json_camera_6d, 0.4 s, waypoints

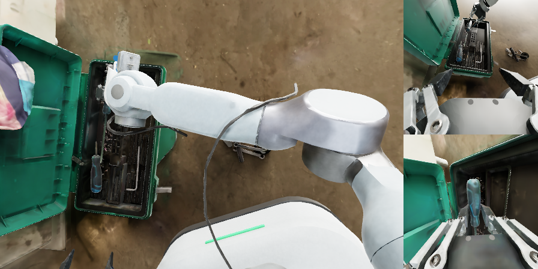R -274 -115 726, -48 -13 86, 86 9 50, 29. L -268 286 605, 9 -78 63, 99 0 -15, 101. Camera 849, -15 2 -99
{"right": {"position": [-0.274, -0.115, 0.726], "rotation": [0.145, -0.987, -0.068, 0.863, 0.092, 0.497], "gripper": 0.029}, "left": {"position": [-0.268, 0.286, 0.605], "rotation": [-0.119, -0.632, -0.766, 0.989, -0.005, -0.149], "gripper": 0.101}}

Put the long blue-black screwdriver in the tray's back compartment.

{"right": {"position": [-0.273, -0.117, 0.726], "rotation": [0.150, -0.986, -0.070, 0.861, 0.096, 0.500], "gripper": 0.014}, "left": {"position": [-0.268, 0.286, 0.605], "rotation": [-0.118, -0.632, -0.766, 0.989, -0.005, -0.148], "gripper": 0.101}}
